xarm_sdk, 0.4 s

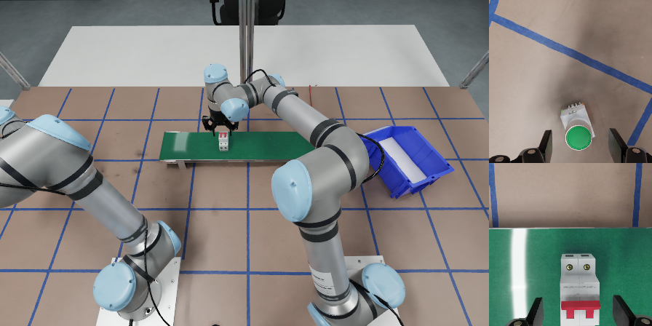R 586 100 74, 0 -1 -100, 1 -100 1, 65. L 481 797 1, 0 0 -100, 42 -91 0, 55. Camera -106 10 956, 53 0 -85, 0 -100 0
right.set_servo_cartesian([586.3, 99.9, 74.2, 179.7, 0.2, 0.8])
right.set_gripper_position(628)
left.set_servo_cartesian([481.0, 797.0, 1.2, -179.9, 0.0, 24.6])
left.set_gripper_position(538)

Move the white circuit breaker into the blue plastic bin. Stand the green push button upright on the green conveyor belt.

right.set_servo_cartesian([587.5, 98.6, 45.7, 179.7, 0.1, 0.8])
right.set_gripper_position(633)
left.set_servo_cartesian([479.0, 798.0, -24.8, -179.8, -0.1, 24.6])
left.set_gripper_position(544)
